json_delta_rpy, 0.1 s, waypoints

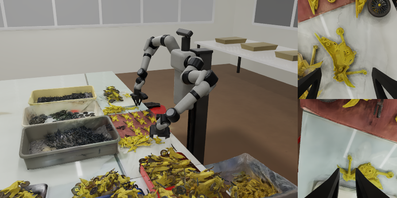R 259 -248 34, 0 -1 -100, 94 33 0, 22. L 300 324 36, -18 -50 -85, -94 35 -1, 71. Camera 854 1709 825, -31 -89 -34, -94 33 0

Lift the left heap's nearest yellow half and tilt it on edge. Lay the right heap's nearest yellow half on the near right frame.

{"right": {"position": {"x": 2.7, "y": 4.5, "z": -13.2}, "rotation": {"roll": 0.1, "pitch": 0.1, "yaw": -1.6}}, "left": {"position": {"x": -6.7, "y": 3.8, "z": -14.6}, "rotation": {"roll": -0.4, "pitch": 0.7, "yaw": 1.6}}}
